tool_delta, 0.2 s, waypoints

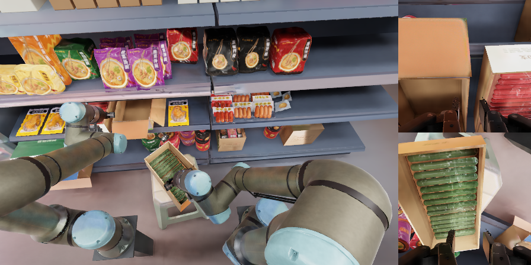R -124 849 342, -38 84 39, -79 -8 -60, 39. L -476 768 641, -8 79 60, -100 -5 -6, 29. Camera 945, -1 82 57, 100 1 0

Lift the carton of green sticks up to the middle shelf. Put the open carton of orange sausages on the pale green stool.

R517529518497497497501 L500500520500499500499
